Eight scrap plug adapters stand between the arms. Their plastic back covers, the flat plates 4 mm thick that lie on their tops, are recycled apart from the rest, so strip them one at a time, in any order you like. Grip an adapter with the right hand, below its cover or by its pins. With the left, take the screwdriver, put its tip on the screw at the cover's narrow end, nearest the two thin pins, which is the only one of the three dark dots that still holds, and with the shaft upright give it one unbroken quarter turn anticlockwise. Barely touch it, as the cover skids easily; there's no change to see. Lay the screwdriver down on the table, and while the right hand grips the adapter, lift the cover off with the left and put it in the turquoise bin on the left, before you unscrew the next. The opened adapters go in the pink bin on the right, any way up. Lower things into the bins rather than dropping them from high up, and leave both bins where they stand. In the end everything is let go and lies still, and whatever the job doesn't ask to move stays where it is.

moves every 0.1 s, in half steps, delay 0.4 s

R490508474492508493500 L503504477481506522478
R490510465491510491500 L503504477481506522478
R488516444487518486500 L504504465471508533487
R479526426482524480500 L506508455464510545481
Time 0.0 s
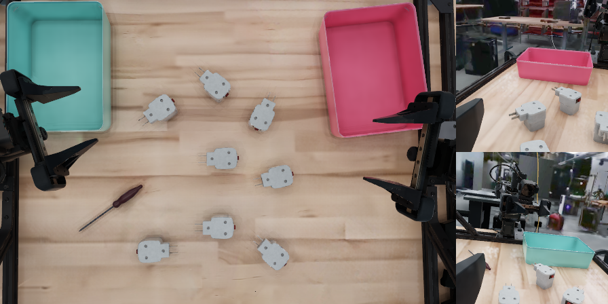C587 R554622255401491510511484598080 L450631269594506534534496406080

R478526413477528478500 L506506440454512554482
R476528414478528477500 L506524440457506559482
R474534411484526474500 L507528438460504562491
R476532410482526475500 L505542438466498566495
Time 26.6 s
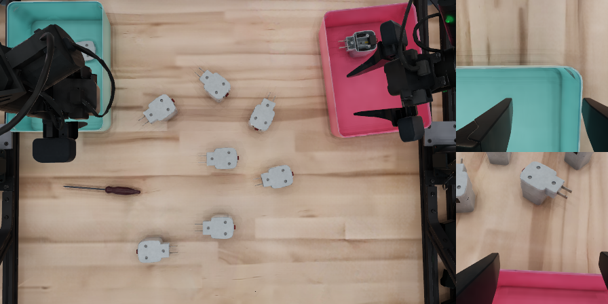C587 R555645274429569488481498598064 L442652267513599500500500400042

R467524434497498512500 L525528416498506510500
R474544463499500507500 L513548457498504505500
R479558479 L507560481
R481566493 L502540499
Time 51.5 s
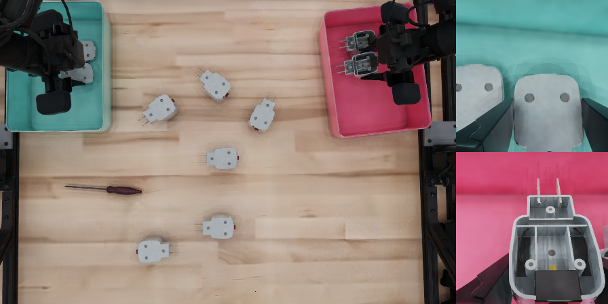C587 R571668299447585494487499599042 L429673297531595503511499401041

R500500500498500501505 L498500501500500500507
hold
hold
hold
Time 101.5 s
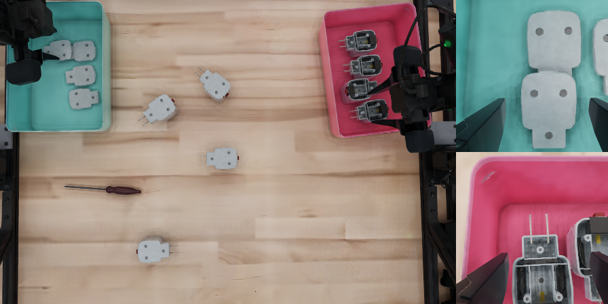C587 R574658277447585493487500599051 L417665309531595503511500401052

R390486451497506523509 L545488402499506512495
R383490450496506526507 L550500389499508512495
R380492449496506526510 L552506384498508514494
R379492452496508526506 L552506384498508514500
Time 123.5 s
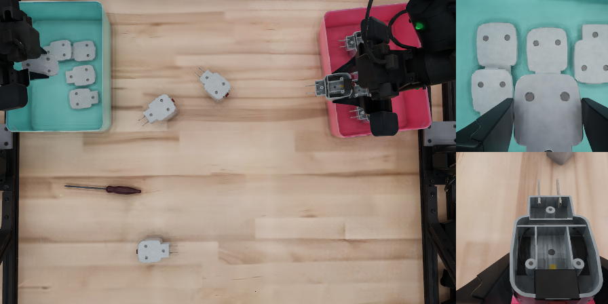C587 R553649285436577495491499600042 L418662297531595504511500401041

R592506581502496479500 L500508500
R566532558502498486500
R537556534503498492500
R512568512
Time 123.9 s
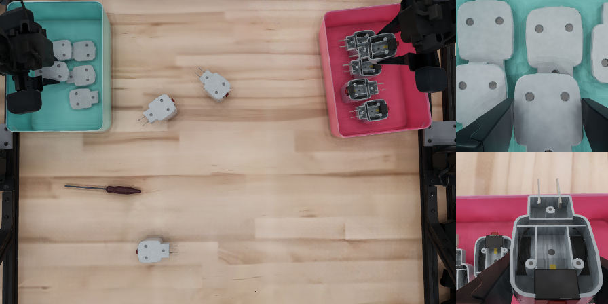C587 R573649302448585494488500599042 L417672297531595504511501401041

R503562507
R499550503
R500540500
R500520500
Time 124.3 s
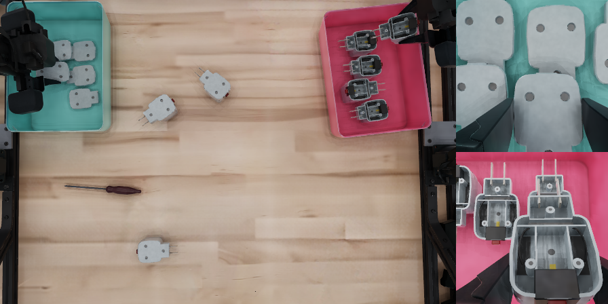C587 R584658312456590494487500599042 L417673297531595504511501401041

R500506500
hold
hold
R500500500500500500514 L500500500498500501514
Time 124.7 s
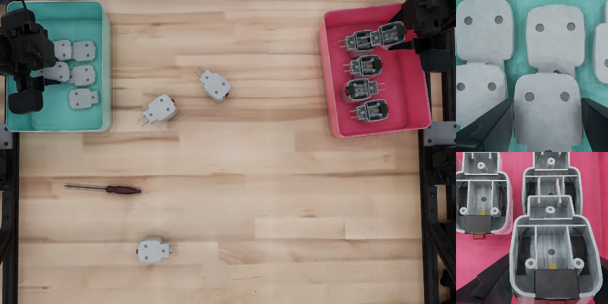C587 R584666313456590494487500599042 L417673297531595504511500401041

R500500500500500500509 L500500500498500501511
R500500500500500500506 L500498500500500500507
hold
hold
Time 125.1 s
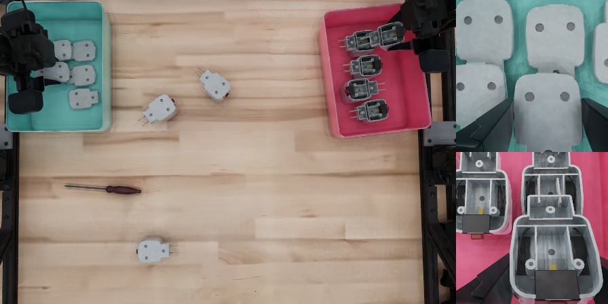C587 R584666313456590494487500599043 L417673297531595504511500401043

hold
R500460500 L500458500
R499420498 L500418500
R488408492501504502500 L501402493
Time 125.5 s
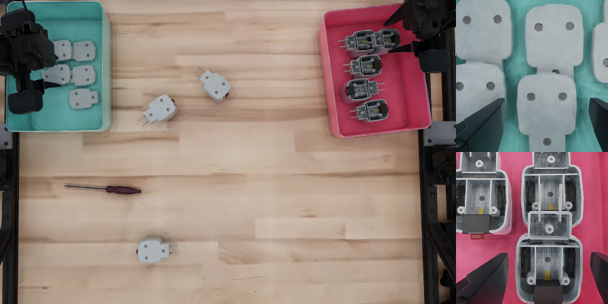C587 R584666313456590494487500599051 L417673297531595503511500401052

R476418487500508504500 L503406488
R436448470504522514500 L524434461501504506500
R402472455506532522500 L538462430499506512500
R380490445505538526508 L553490403498508514494
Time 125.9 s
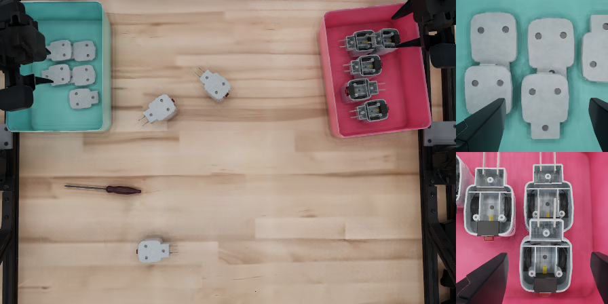C587 R584656312456590494487500599051 L417663297531595503511500401052

R377492442507540525508 L558502390498508514494
R374494441507540525510 L563506383499510516492
R376492445505542526505 L561506384499510516495
R375492443505542526507 L561504384499510516494
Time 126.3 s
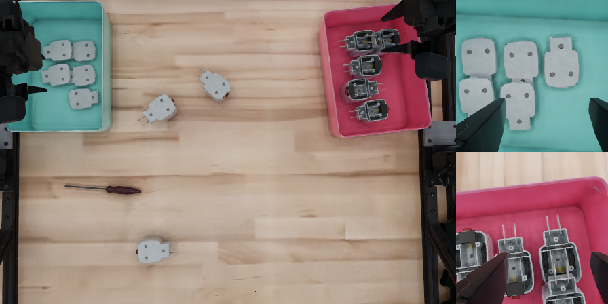C587 R569647305447585505503496600052 L423651287526597502507500400051

R377492442505542526505 L562504386499508516500
R379492441505542526507 L562504386499508516494
R378490444507542525505 L560504387499510516500
R396504455506536522506 L547516410500508513500
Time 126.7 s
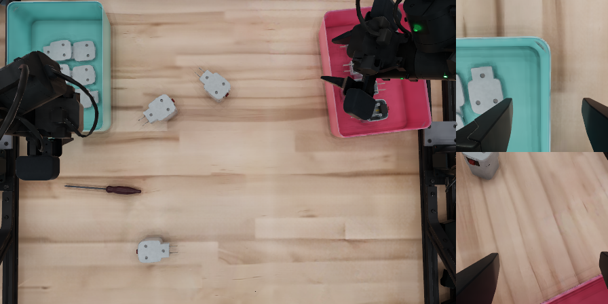C587 R541646292437573527535495594064 L437652262513599500499500400042

R414520467504528518500 L534530436500506509500
R443542486502516510500 L517550470
R459556497501510506500 L508558490
R476570509 L500538500
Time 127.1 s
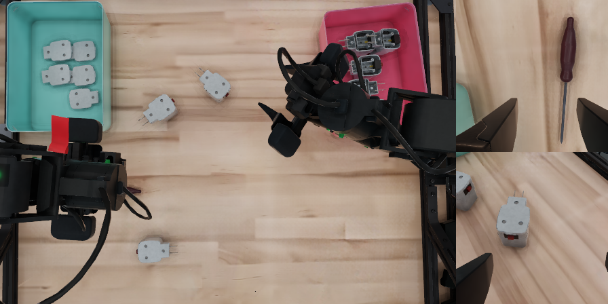C587 R520645282437562546557497582071 L447653242503600499494499400036

R483576510 L500514500
R492544506 L500500500
R497514503
hold
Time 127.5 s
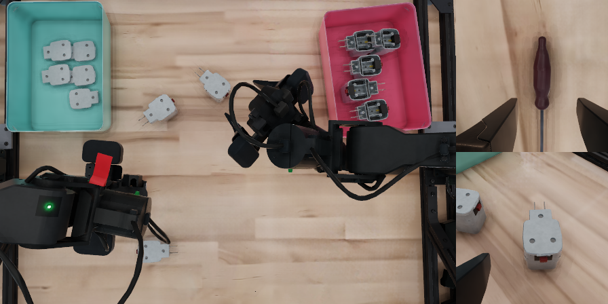C587 R509655280438557554566500575074 L451663237501600499492499400036

hold
hold
hold
hold
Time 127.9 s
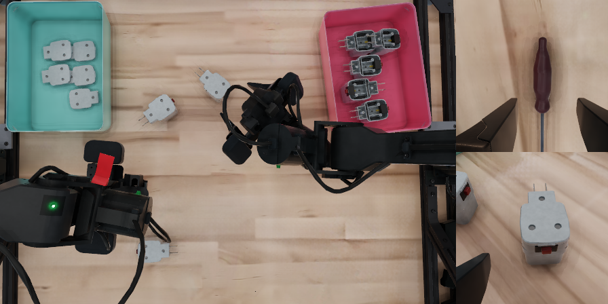C587 R507662281439557554566500575074 L450663237500600500492500400036

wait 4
R489516509502496499500 L500524500
R477536522502492499500 L499550498
R472540526502492499494 L497558499
R474536525500494500494 L498552501
R474528521500496500491 L498540501
R476524520500498500494 L500532500
R478520519500500500494 L502522499
R479520516 L500516500
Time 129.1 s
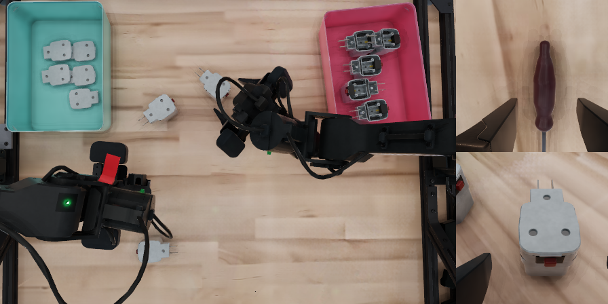C587 R503668285436557552563499578071 L450672237500600499492500400036

R487512510500500500488 L500508500500498500494
R495506504500500500488 L498504501501498502494
R499502498500500500488 L497502499500500500488
R500500500500500500488 L499502498500500500488
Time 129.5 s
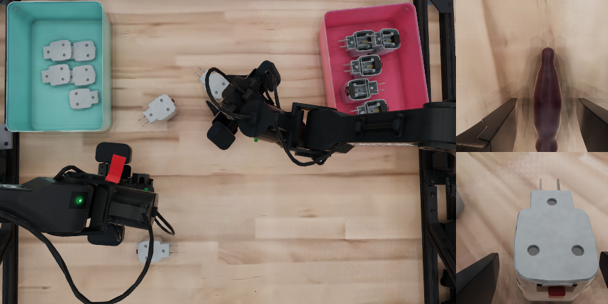C587 R498673289436557551562500579062 L450677237500600499492500400036

R500500500500500500488 L497502499498500501488
R500500500502500499488 L498502501498500501488
R499500498500500500488 L498502501500500500489
R500500500500500500494 L499502498500500500491
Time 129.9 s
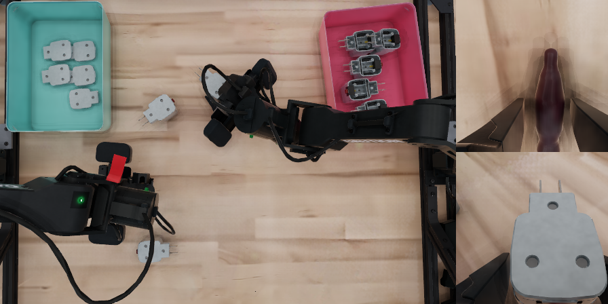C587 R497674290436557551562500579046 L450678237501600500492500400025

R501500502500500500494 L499502498501500502494
R500500500500500500494 L497502499501500502494
R501502497500500500504 L499500498500500500504
hold
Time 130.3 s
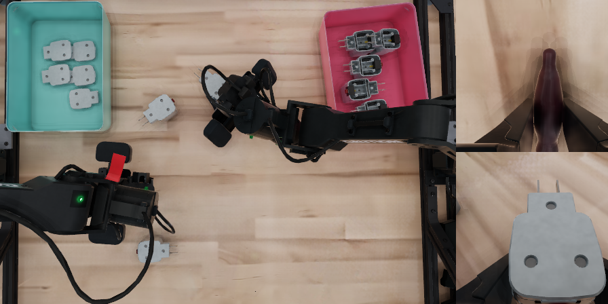C587 R497674290436557551562500578042 L450678237501600500493500400017

hold
hold
hold
L498466501
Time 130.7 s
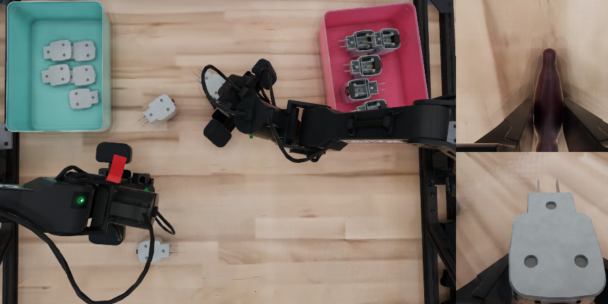C587 R497674290436557551562500579042 L450678237500600500492500400017

L498430501
L509408511497502488500
L519408522496504477500
L540406545494506454500
L555406563494508439500
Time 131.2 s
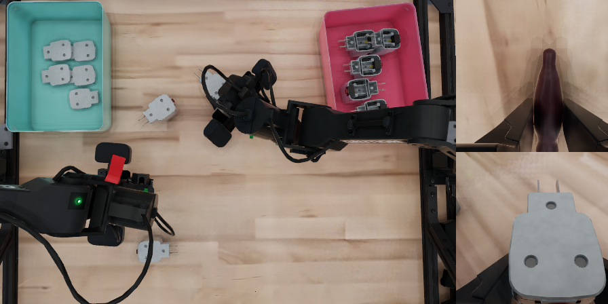C587 R497674290436557551562500579042 L450674237500600500492500400017

L560406574492510429500
L563404575491512427500
L560408574489514428500
L560412574490514430500
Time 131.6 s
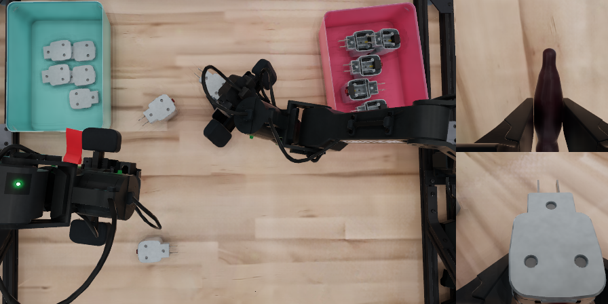C587 R497674289436557551562500578042 L455656243521598496490498401017

L561426576488520435500
L562438577485526439500
L562456577481534445500
L562466577479538448500
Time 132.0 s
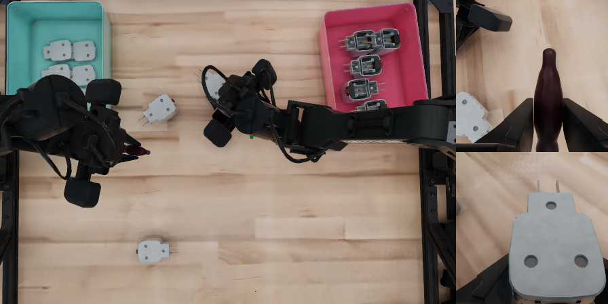C587 R497674289436557551562500578042 L468639258564576485481497402017

L561474580478542453500
L561476580478544453500
L553486573481538458500
L545498561486532465500
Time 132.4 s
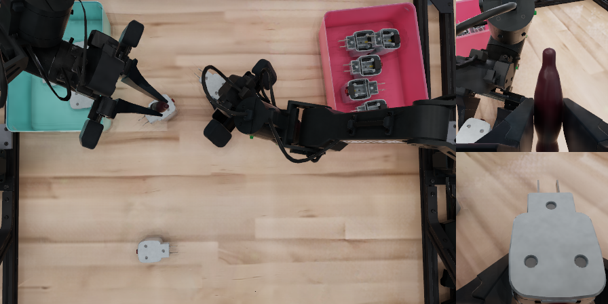C587 R497674289436557551562500578042 L482628275584536460458495409017

L525522535491518480500
L511538515498506490500
L503540503
L501530502
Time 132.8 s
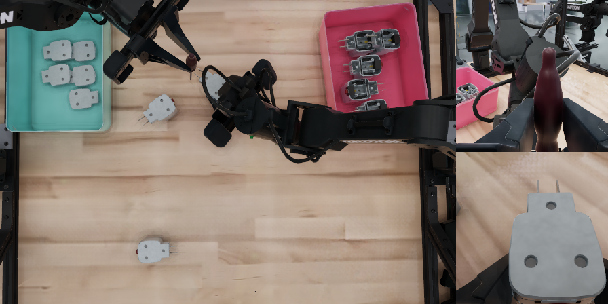C587 R497674289436557551562500578042 L492626288578507437437498422017

L501514502
hold
hold
hold
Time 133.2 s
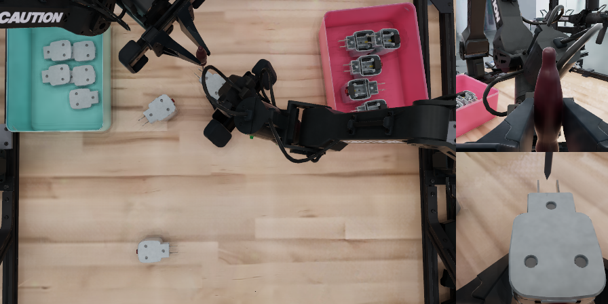C587 R497674289436557551562500578042 L494634291574500433433500426017

hold
hold
hold
hold
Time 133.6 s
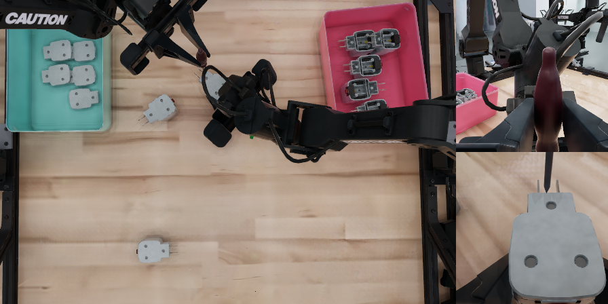C587 R497674289436557551562500578042 L494634291574500433433500426017

hold
L503504501
L504510500
L504514500
L503514501
L500510500
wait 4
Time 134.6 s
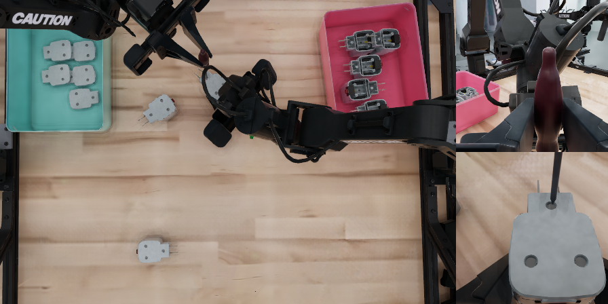C587 R497674289436557551562500578042 L495636291574500433433501426017

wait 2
L500502500498490501500
L501500502498480501500
L500500504498470501500
L499500503498466501500
L499502503497462499500
L501500502499460498500
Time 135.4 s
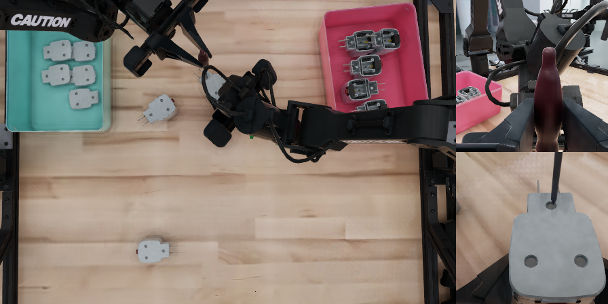C587 R497674289436557551562500578042 L495636292579500438438501421017

L501500502497456499500
L500498504497454499500
L500500504497454499500
L500498504497452499500
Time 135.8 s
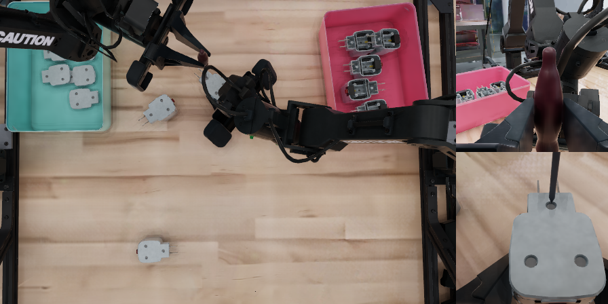C587 R497674289436557551562500578042 L495636292590500457457501410017

L500500504497450499500
L497500503497450499500
L499500503497450499500
L497500503497450499500
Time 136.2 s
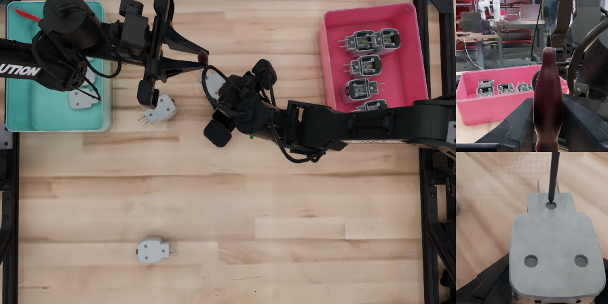C587 R497674289436557551562500578042 L495636292599500487487500401017

L498498505497450497500
L498500505497450499500
L497500503497452499500
L497502503497452499500
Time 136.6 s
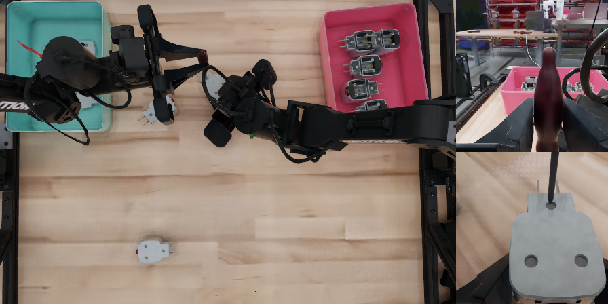C587 R497674289436557551562500578042 L495636293596500526526500404017

L495500504497454499500
L497502503497458499500
L497500503497460499500
L497500503497464499500
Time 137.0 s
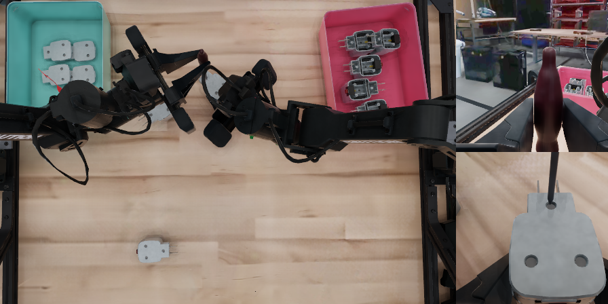C587 R497674289436557551562500578042 L495636294582499557557499418017

L498502501498468501500
L498500501497470499500
L500498500500484500500
hold
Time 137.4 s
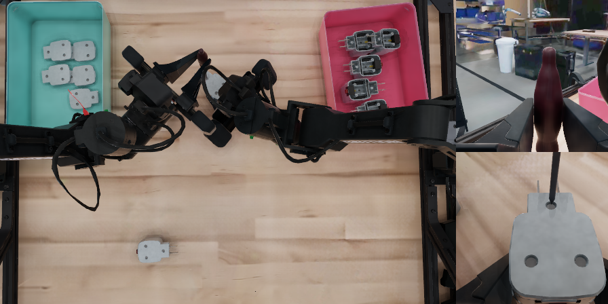C587 R497674289436557551562500578042 L494636294563499577577499437017

hold
hold
hold
L500474500
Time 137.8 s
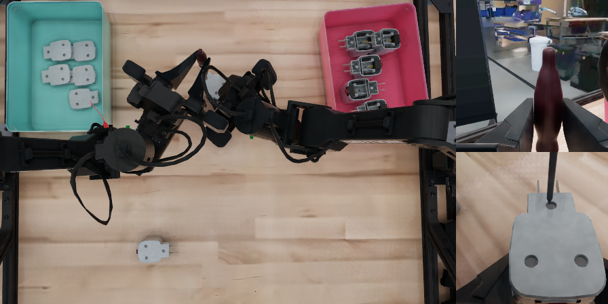C587 R497674289436557551562500578042 L494636294553500585585499447017

L498446501
L485448481491508509500
L474460461482518515500
L454488433471530529500
L441502415464538536500
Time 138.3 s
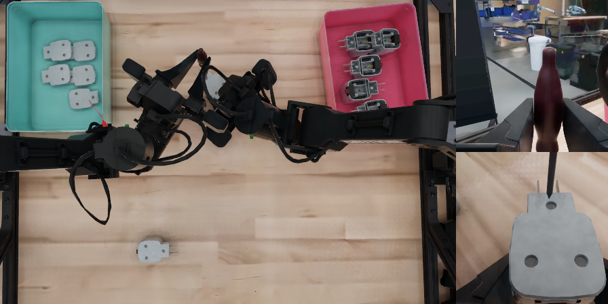C587 R497674289436557551562500578042 L494634294553500585585500447017

L433514407462542542500
L436518408462542542500
L440524413465542544500
L442536417470540549500
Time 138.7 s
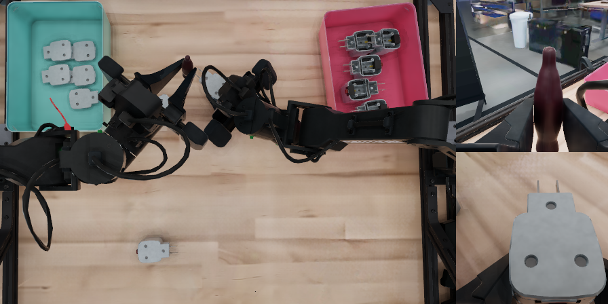C587 R497674289436557551562500578042 L487628285563520575576503435017

L445550424476538553500
L450558428481538555500
L451566432484538556500
L452570434486538557500
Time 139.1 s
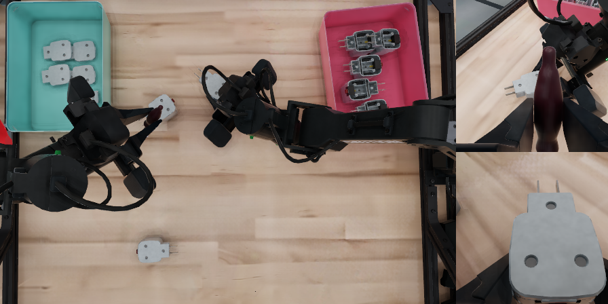C587 R497674289436557551562500578042 L474633267568558546554504416017

L453570436486538557500
L451570437485538559500
L453570440486536555500
L456572443488534552500
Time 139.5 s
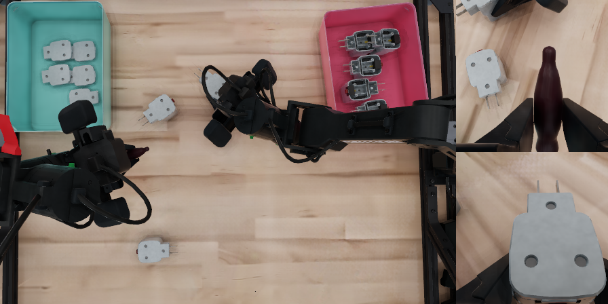C587 R497674289436557551562500578042 L462647251544588518525507403017

L473574460492522535500
L487576477495512518500
L497568493498504505500
L501558497
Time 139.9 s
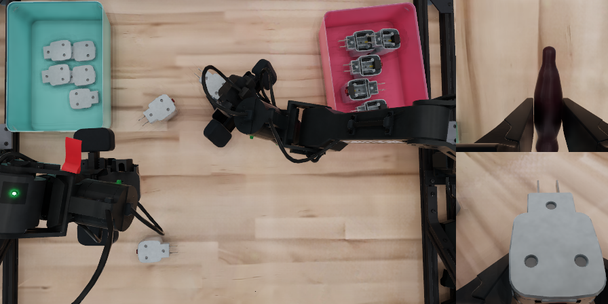C587 R497674289436557551562500578042 L453659241512599503501503400017

L502538499
L502526499
L504510498
L501502497
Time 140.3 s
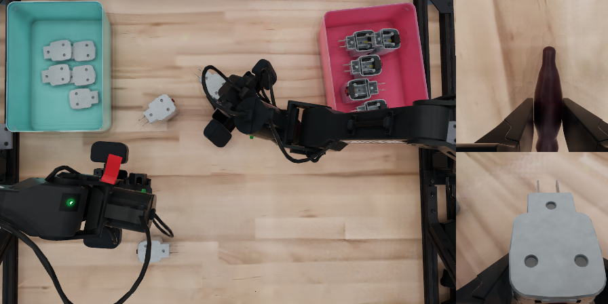C587 R497674289436557551562500578042 L450673237500600500493500400017

hold
hold
hold
L502500499500500500518
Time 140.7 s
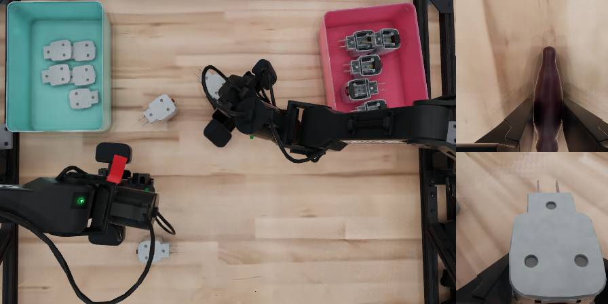C587 R497674289436557551562500578042 L450678237500600500493500400017

L502500499500500500518
L502500499500500500513
hold
hold
hold
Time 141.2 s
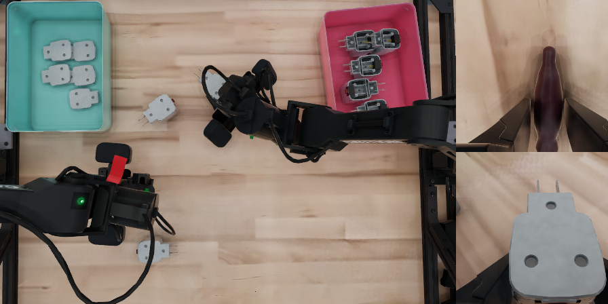C587 R497674289436557551562500578042 L450678237500600500493500400026

hold
L500462500
L498426501
L501410506499502498500
L502414510
L524432538496510486500
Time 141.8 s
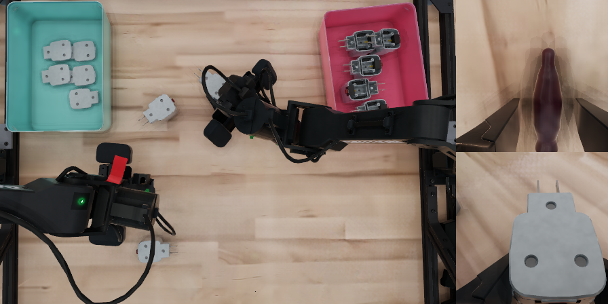C587 R497674289436557551562500578042 L451677237500600500493500400033

L543450564493518479500
L559468592491526471509
L568474601490528467509
L571476606489528466510
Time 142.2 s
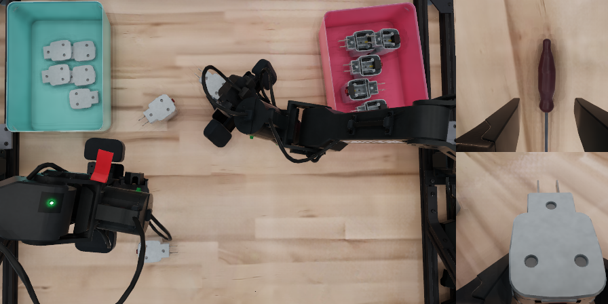C587 R497674289436557551562500578042 L451660238502600499491499400033

L572476605490528465505
L570478604490528467508
L570476604490530467506
L569476603490530467508
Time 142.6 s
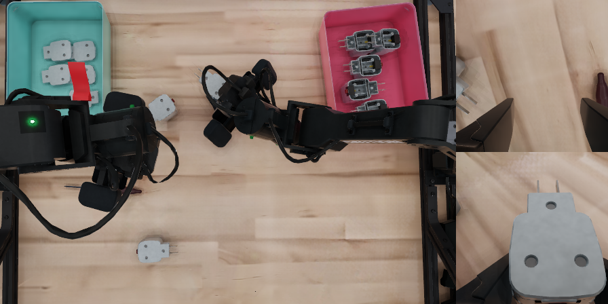C587 R497674289436557551562500578042 L463654256521597489474495404042

L569478603489528466505
L562492582491524471506
L553502564494520477500
L541524532496512486500
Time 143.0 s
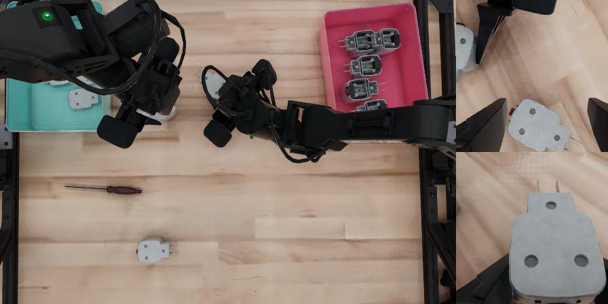C587 R497674289436557551562500578042 L478650277539589475455495411051

L534538511497508493500
L527552496
L524554489
L513536490
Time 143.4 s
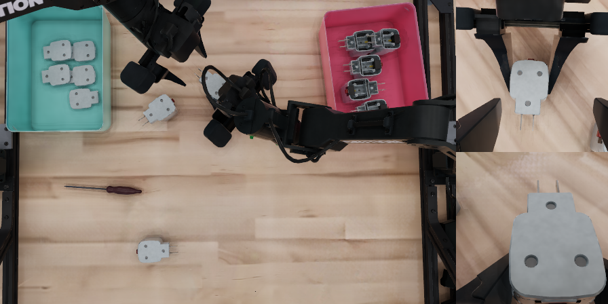C587 R497674289436557551562500578042 L490649292551578463441500419057

L504514494
hold
hold
hold
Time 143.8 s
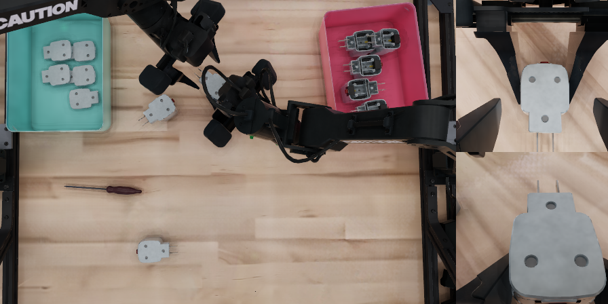C587 R497674289436557551562500578042 L495659292551576461439500421058

L507514497
L515528489500504500500
L517532488
L514528492500504500500
L512520492
L512516492
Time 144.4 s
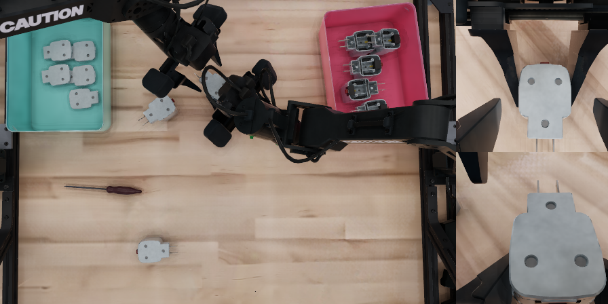C587 R497674289436557551562500578042 L496661291551576461439500421058

L506508495500500500494
L504504498500500500494
L500500500500500500488
L499500498500500500488
